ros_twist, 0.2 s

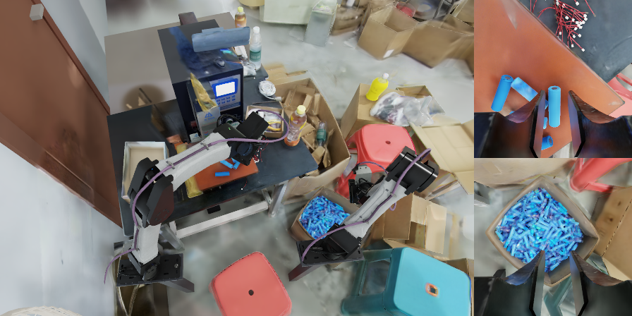R 243 -522 -119, 68 -14 -72, -4 -99 16, 28. L 325 -36 132, 50 -17 -85, -56 -81 -17, 26. Camera -150 12 887, 53 -4 -85, -10 -100 -2

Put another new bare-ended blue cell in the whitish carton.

right_twist: {linear: {x: 0.001, y: -0.006, z: 0.002}, angular: {x: -0.04, y: -0.01, z: -0.01}}
right_gripper: {position: 0.029}
left_twist: {linear: {x: -0.002, y: -0.003, z: 0.001}, angular: {x: 0.00, y: 0.00, z: 0.00}}
left_gripper: {position: 0.026}
